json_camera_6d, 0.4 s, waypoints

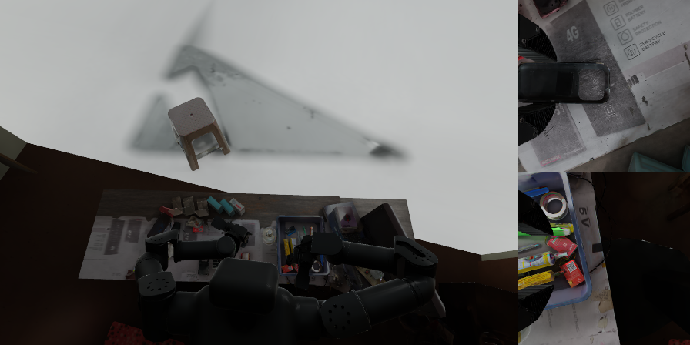R 172 407 1144, -3 52 85, -98 -18 7, 57. L -94 345 1306, 0 40 91, 47 -81 36, 50. Camera 1373, 0 -40 -92
{"right": {"position": [0.172, 0.407, 1.144], "rotation": [-0.195, 0.832, -0.519, -0.980, -0.184, 0.073], "gripper": 0.057}, "left": {"position": [-0.094, 0.345, 1.306], "rotation": [-0.882, -0.432, 0.190, 0.472, -0.806, 0.357], "gripper": 0.050}}

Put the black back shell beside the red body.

{"right": {"position": [0.172, 0.407, 1.144], "rotation": [-0.195, 0.832, -0.520, -0.980, -0.184, 0.073], "gripper": 0.058}, "left": {"position": [-0.049, 0.410, 1.272], "rotation": [-0.545, -0.767, 0.339, 0.839, -0.495, 0.227], "gripper": 0.043}}
